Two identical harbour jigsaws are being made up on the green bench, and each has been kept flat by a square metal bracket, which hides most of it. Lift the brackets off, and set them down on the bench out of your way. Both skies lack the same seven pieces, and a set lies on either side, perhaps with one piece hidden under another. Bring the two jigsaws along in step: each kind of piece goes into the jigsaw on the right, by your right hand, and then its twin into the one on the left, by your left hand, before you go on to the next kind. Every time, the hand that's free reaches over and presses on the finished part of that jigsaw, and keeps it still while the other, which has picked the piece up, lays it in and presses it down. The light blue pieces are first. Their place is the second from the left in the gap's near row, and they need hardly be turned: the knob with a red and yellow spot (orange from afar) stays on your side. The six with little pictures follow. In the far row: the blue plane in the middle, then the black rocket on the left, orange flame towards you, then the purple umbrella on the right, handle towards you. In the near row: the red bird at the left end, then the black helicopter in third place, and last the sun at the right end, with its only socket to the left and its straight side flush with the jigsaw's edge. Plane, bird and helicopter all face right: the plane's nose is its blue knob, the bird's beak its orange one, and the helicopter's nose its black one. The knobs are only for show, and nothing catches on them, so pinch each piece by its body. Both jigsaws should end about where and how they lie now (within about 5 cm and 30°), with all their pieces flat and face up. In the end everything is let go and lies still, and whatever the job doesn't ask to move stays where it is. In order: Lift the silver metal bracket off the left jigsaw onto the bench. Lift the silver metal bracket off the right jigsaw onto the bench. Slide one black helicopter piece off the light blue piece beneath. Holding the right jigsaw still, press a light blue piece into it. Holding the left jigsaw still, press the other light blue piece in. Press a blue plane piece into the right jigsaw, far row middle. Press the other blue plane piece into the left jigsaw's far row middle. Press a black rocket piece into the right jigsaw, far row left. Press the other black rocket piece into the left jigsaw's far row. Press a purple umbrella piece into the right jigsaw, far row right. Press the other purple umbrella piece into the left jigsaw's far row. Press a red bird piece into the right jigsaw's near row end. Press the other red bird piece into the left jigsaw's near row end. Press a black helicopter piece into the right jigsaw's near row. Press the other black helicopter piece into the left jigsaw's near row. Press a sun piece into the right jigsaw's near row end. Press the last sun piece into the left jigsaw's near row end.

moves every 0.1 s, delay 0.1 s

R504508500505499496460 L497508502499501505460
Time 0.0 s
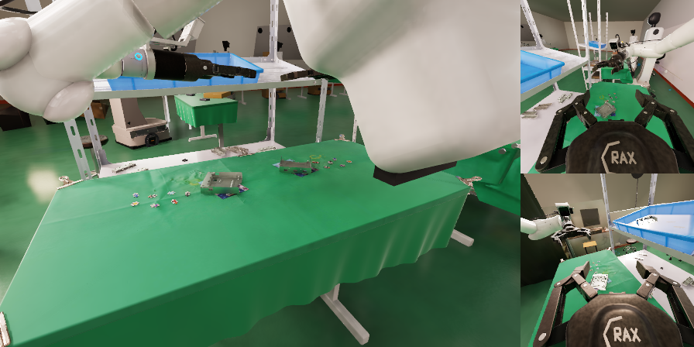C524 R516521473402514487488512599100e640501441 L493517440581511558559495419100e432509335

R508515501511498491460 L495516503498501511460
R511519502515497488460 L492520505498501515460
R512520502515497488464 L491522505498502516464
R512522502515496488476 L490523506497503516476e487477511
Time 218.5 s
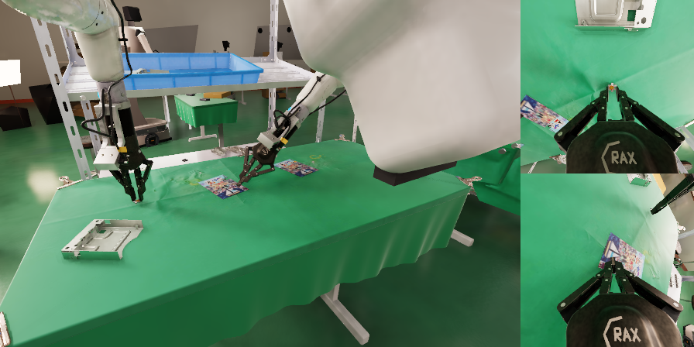C524 R483596435437571470424450542000e600505460 L414596413499600505400499498017e423479359

R500502499 L517487517501497500500
L518493517501496500500
R500502500 L523497518501492500500
R500502500 L530499524501492500500
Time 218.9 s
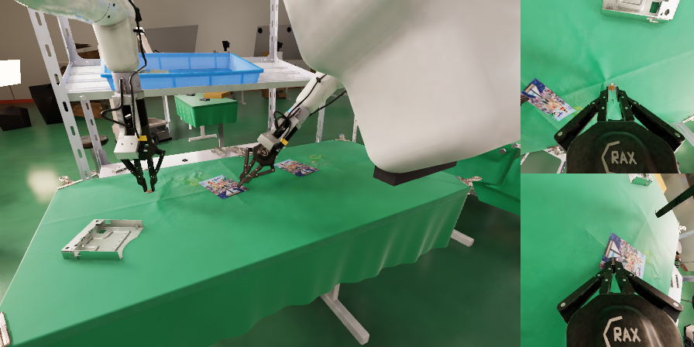C524 R483597435437571470424450542000e599505460 L422592419498600505401499488017e424477364

R500502499 L529501523501492501500e507496524
L530502523500492500500e508496525
L530500525501492500500
L530500526501491500500
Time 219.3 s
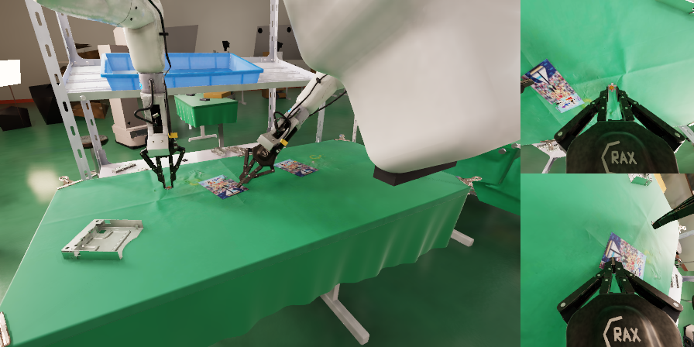C524 R483597435436571470424450542000e599505459 L433593427497600505404498473017e426476373

L530502523501492500500
L531503522501491500500
L531503521501491500500
L531502522501492500500
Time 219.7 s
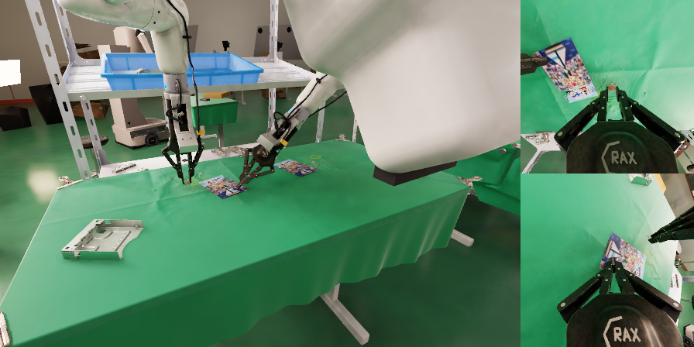C524 R483597435436571470424450542000e599506459 L444594436496600505409499459017e431477382

L531503522501492500500
L531503522500492500500
L531503521500492500500
L529502520501492500500
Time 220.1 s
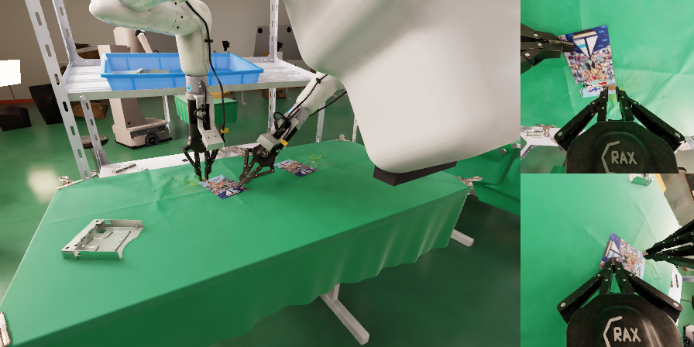C524 R483597435436571470424450542000e599506459 L455596444495600506416499446017e438479392

L526502516501494499500
L520502513500495500500
L517501512500496500500e514496514
L515501510e511496511
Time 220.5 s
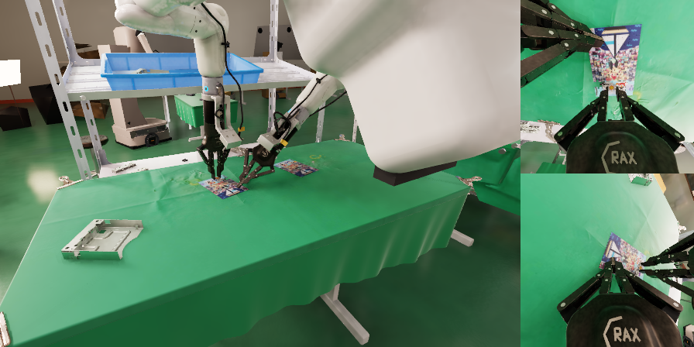C524 R483597435436571470424450542000e599506459 L463597449495600505422499438017e445480399

L512500509501499499490
L509499507501498499490
L508500505500498500504
L508500505
